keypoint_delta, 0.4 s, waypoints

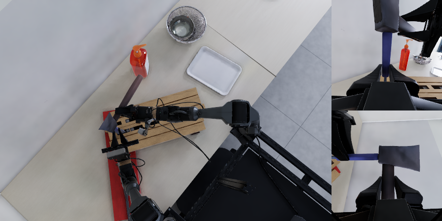R -189 1032 197, -100 4 6, -4 -100 2, 33. L -217 1139 129, -27 -4 96, 96 0 27, 20. Camera 1340, 0 98 19, 100 0 0

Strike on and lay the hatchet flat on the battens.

R509471501498454502502520500 L500500500481498494520498505
